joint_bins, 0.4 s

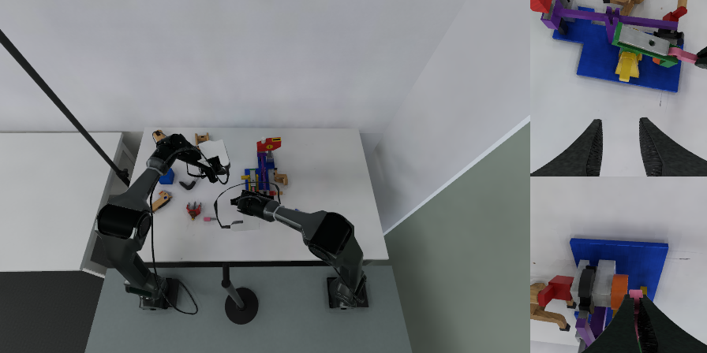R joints 56 110 -74 -29 48 -113, 298 -7 87, 46 -4 -89, -6 100 -8, 8. L joints -13 101 -82 -35 61 75, 374 104 173, 19 -49 -85, -95 -30 -3, 30. Camera -120 -36 980, 50 -1 -87, 0 -100 1

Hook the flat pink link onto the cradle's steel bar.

123 123 141 128 111 130 0 128 128 128 128 128 128 82
